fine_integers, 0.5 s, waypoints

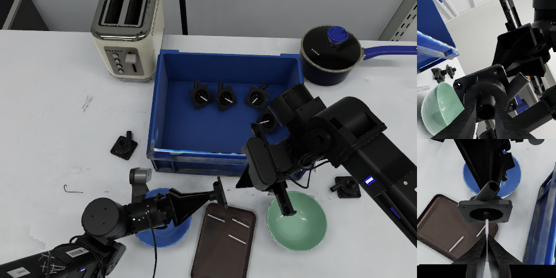R 241 -26 183, -18 60 -78, 96 28 0, 1. L 220 44 163, 29 -95 10, -43 -3 90, 17. Camera 41 32 776, 44 1 -90, 3 -100 0
24124,-2560,18268,-15269,-20387,-5387,149,22041,4403,16313,14915,-1007,5880,1653

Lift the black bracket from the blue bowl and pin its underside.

24119,-2291,17772,-16054,-20882,-4805,0,22001,4337,16403,14836,-605,5284,0
